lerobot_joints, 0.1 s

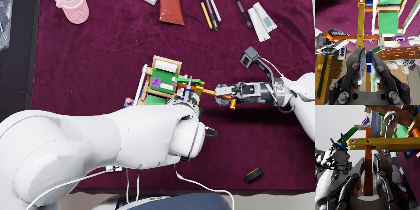R joints -37 -39 11 -64 73 -23 77, 427 -136 215, -3 100 -1, -1 -1 -100, 15. L joints -51 -94 40 -112 78 -35 -5, 382 -43 296, 49 -12 -86, 24 97 0, 10. Camera 118 21 1326, 24 0 -97, 2 -100 0
{"right_j1.pos": -37.4, "right_j2.pos": -39.2, "right_j3.pos": 11.4, "right_j4.pos": -64.1, "right_j5.pos": 72.8, "right_j6.pos": -23.1, "right_j7.pos": 76.6, "right_grip.pos": 12, "left_j1.pos": -51.1, "left_j2.pos": -94.4, "left_j3.pos": 39.6, "left_j4.pos": -112.4, "left_j5.pos": 78.0, "left_j6.pos": -34.9, "left_j7.pos": -5.0, "left_grip.pos": 8}

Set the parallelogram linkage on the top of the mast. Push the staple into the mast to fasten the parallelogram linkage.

{"right_j1.pos": -37.4, "right_j2.pos": -39.2, "right_j3.pos": 11.4, "right_j4.pos": -64.1, "right_j5.pos": 72.8, "right_j6.pos": -23.1, "right_j7.pos": 76.6, "right_grip.pos": 0, "left_j1.pos": -50.2, "left_j2.pos": -95.3, "left_j3.pos": 39.7, "left_j4.pos": -111.9, "left_j5.pos": 77.5, "left_j6.pos": -34.8, "left_j7.pos": -5.9, "left_grip.pos": 0}
